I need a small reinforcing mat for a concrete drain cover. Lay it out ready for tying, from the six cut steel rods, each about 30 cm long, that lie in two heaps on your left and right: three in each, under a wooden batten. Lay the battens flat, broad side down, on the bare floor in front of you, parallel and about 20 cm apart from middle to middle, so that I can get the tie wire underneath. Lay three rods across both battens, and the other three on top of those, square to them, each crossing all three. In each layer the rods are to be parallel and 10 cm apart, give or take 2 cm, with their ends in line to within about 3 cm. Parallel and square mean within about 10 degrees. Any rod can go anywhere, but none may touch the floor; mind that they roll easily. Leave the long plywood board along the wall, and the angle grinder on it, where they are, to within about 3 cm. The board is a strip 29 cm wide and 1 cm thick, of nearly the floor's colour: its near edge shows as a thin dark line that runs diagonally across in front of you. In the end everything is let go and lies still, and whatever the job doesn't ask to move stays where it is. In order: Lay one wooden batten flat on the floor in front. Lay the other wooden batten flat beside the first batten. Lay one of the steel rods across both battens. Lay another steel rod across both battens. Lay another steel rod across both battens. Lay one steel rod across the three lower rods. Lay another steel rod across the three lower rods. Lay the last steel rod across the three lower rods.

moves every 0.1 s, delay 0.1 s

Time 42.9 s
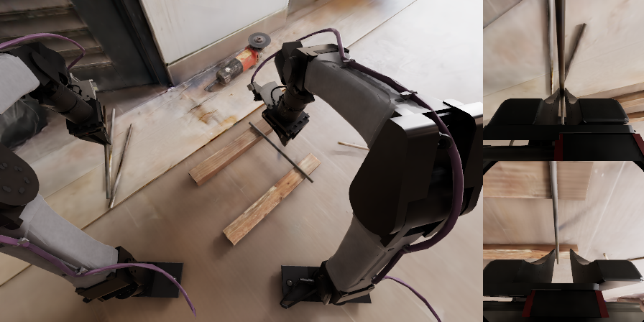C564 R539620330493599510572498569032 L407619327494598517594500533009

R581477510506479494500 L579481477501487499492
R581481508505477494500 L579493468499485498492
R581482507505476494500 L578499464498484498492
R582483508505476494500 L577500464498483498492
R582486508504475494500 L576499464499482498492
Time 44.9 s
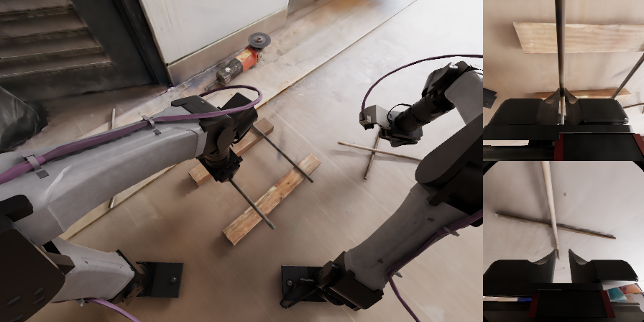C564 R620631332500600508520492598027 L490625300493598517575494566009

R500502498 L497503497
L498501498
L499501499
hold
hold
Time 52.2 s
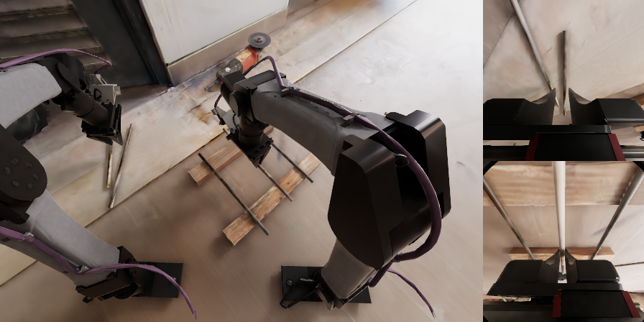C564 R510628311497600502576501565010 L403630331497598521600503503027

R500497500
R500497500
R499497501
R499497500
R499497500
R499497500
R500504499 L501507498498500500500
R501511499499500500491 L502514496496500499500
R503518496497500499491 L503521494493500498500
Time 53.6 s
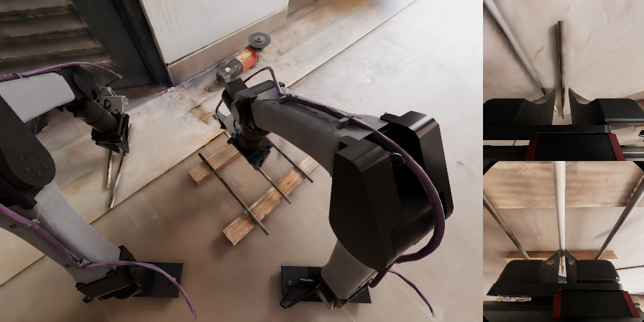C564 R510632311496600503576501565010 L404640328500599511600500503027

R503521496495500497491 L502505497
R503517496495500498491 L501503499
R503514496496500498491 L501502499
R503513497496500498491
R503513497496500498491
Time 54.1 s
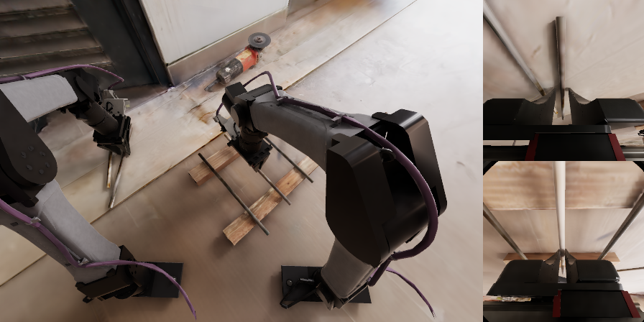C564 R511634310497600502576501565010 L404641328500599510600499503027

R502513497496500498491 L501502500
R502511498497500499491 L501502499
R501506499
R501504499
R501504499
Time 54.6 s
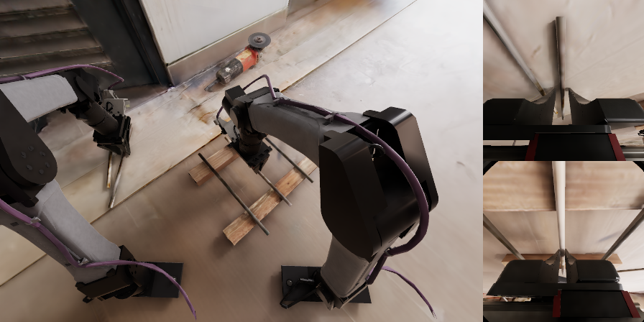C564 R511637310498600500576501565010 L404641328500599510600499503027

R501504499
R501504499
R501503499
R501503499
R501503499
R501503499
R501503499
R501503499
R501503499499500499523 L500501500499500500473
R501503499499500499523 L500501500499500500473
R501502499499500499518 L499501500499500501489
R500496500 L499501500499500501492
R499494501 L498501500499499501492
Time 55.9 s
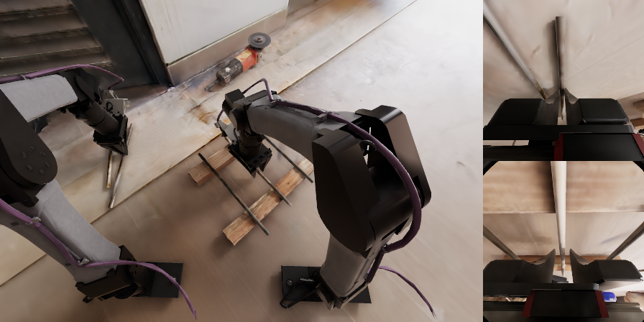C564 R511639309499600498576502565032 L405641328501600510600499504010

R499494502 L498501500499499501491
R499494502
R498488503503500502500 L498495501501500501491
R497482505505500503500 L498488503503500502491
R495469508509500505500 L497475506507500503491
R494457511512500507500 L495461509510499505491
R505444516511507506500 L503439513510504505491
R517437520508513505500 L511416516509509505491
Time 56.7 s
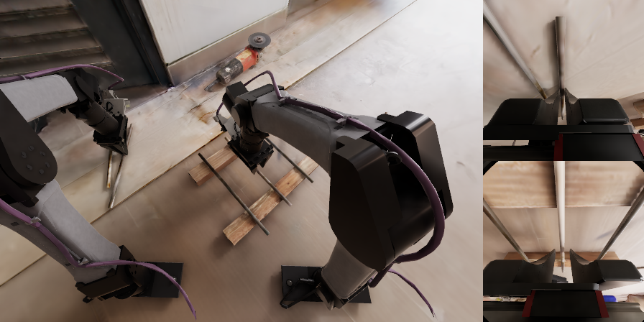C564 R511629309496600504576501565032 L405640327501600508600498504010

R542447528507521504500 L534411521512514505491
R561459531508525504500 L554416525516519506491
R574475527506527502500 L573435514514520504491
R577483523505526501500 L579452504512519502491
R577487522505525501500 L580464498510517501491
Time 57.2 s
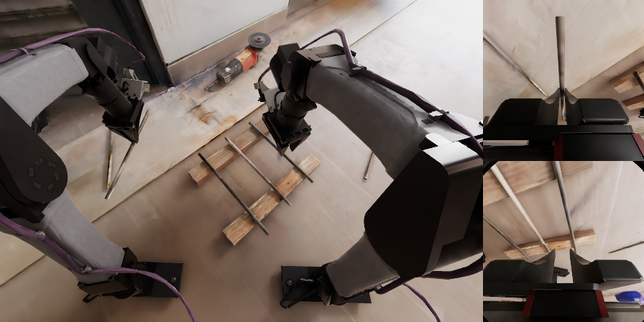C564 R536617319497600509593500538032 L429622330503599510598500479010

R579488522506524500500 L581471490507515500491
R580489522506523500500 L581473488506515499491
R580493522504523499500 L581473488507514498491
R580498522502523500496 L581473488507514498491
R581502521501523500495 L581473490507514497491
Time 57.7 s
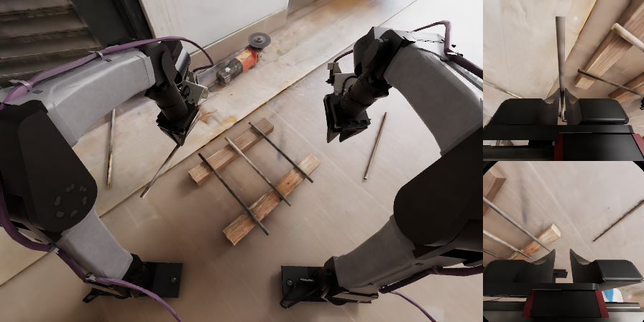C564 R571614326501599515600499502031 L464621323506600508589498454010

R581503520502523500500 L583473494507514497491
R582504520503523500500 L585476498507514497491
R579512519503524500500 L585481496506514497491
R578522519502525501500 L584483495505514497491
R561536515502524502500 L576487497506512497491
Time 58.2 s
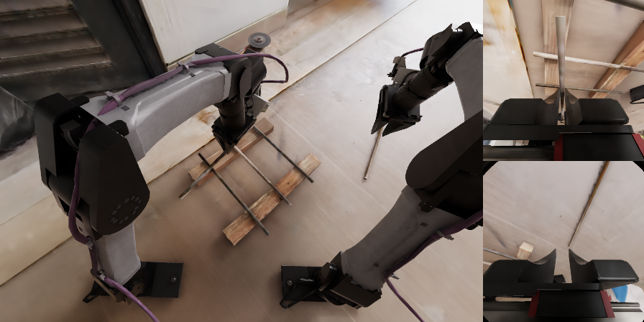C564 R605617334506599516596498470027 L498621317507600504574497433010

R547545512502522502500 L570490499507511496491
R526541507502517502500 L549494500506508496491
R514533506502512501500 L532497502506505496491
R506520502501508501500 L516489505506501496491
R502515497499506502500 L511481508507500496491
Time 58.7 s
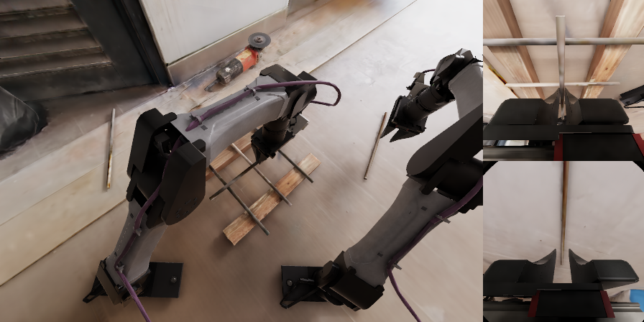C564 R617631337509598517589500454027 L516628314507600502566497425010

R502511497499504502500 L509477507507500496491
R502510497499504502500 L509476507507500495491
R502509497499504502500 L509476507507500495491
R502509497499504501500 L509476506507500495491
R502509497499503501500 L508477506506500496491
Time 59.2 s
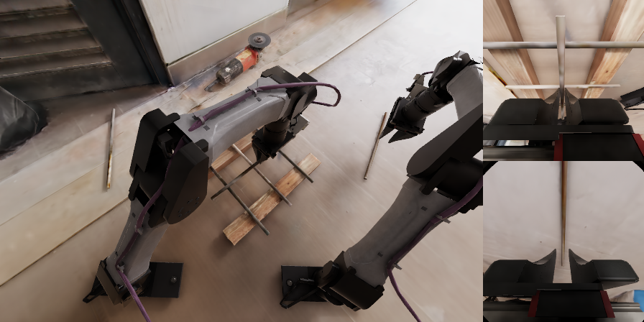C564 R617632337509598517587500452027 L516628315507600504566498425010

R501507498 L506480504505500496491
R501504499 L503484502504500497491
L499488500
L499490500
L499494499
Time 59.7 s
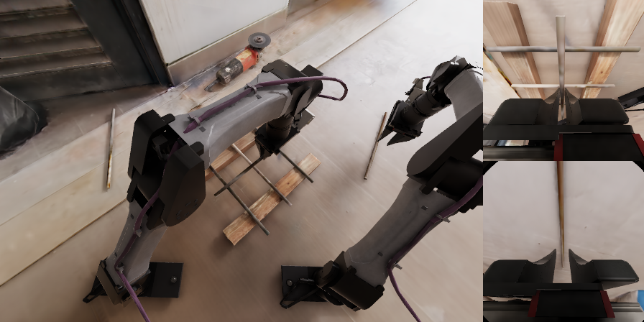C564 R617634336508598516587501450027 L518623316510599509566499425010

hold
L499503498
L499504498
L499504499
L499504499
L498503499
L498503499
L499503499
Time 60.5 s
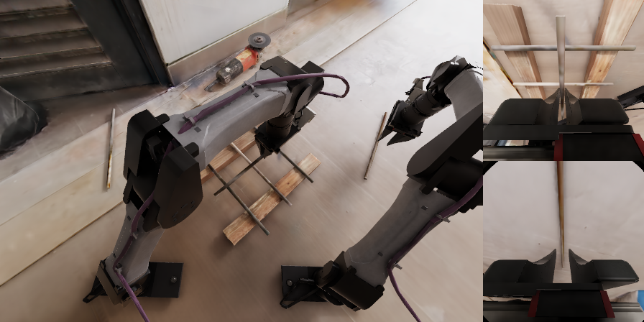C564 R617634336508598516587501450027 L518622316511599509566500425010

hold
hold
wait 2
R499506499499500501500 L500507500499500500491
R499514499497500502500 L500514500499500501491
R498522497495500503500 L499520500498500502491
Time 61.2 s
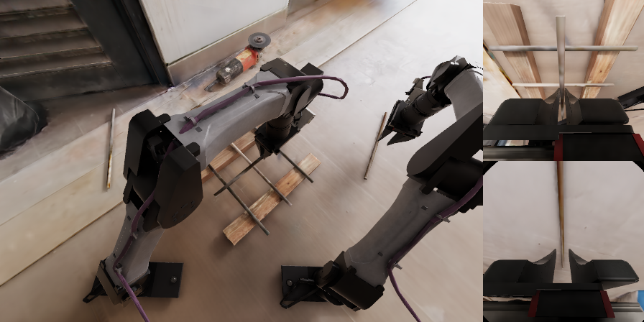C564 R617634336508598516587501450027 L518624316511599509566500425010

R498528496494500504500 L499523499497500502491
R498524496495500503500 L499523499497500503491
R499517497496500503500 L498523498497500503491
R499511498497500502500 L498524499496500503491
R500511499 L498525498496500504491
